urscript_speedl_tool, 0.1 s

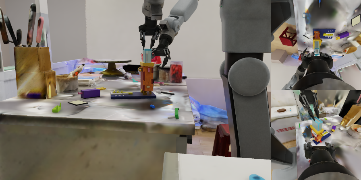R 94 106 1243, -35 71 -61, -87 0 50, 80. L 53 15 1144, -7 76 65, -99 0 -11, 28. Camera 236, 0 18 98, 100 0 0

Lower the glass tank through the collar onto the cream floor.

speedl(in_tool([0.000, 0.000, 0.000, 0.00, 0.00, 0.00]), a=5) # right
rq_move(53) # right
speedl(in_tool([0.020, -0.004, 0.022, 0.00, 0.00, 0.00]), a=5) # left
rq_move(255) # left
